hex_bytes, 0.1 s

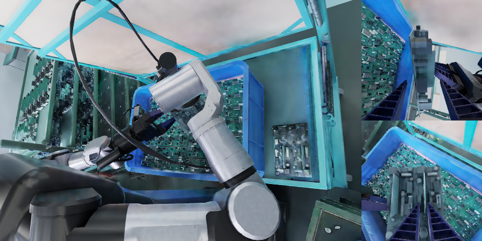R -402 535 283, -59 74 34, 74 31 60, 16. L -457 531 245, 81 31 50, 26 -95 16, 63. Camera 839, -59 75 29, 78 62 0

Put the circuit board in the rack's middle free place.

800800800800800800FFF8008008008008008006BC
